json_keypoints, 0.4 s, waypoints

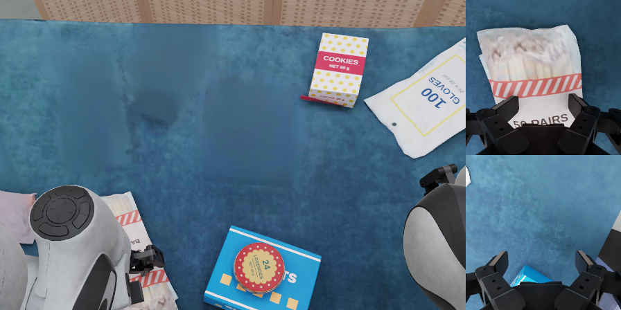R 371 -254 213, -1 0 -100, -94 -34 1, 85. L 334 214 23, 0 0 -100, -31 95 0, 66. Camera 164 16 870, 43 3 -90, 6 -100 0
{"right": {"points": [372.0, -253.2, 332.7, 420.5, -235.7, 212.3, 322.0, -271.6, 213.0]}, "left": {"points": [333.6, 213.7, 142.9, 320.2, 254.6, 22.8, 347.3, 172.5, 23.0]}}

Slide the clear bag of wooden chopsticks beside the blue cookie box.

{"right": {"points": [372.0, -253.2, 332.6, 420.5, -235.6, 212.2, 321.9, -271.6, 213.0]}, "left": {"points": [333.4, 212.9, 236.8, 317.6, 262.8, 116.8, 349.7, 163.2, 116.8]}}
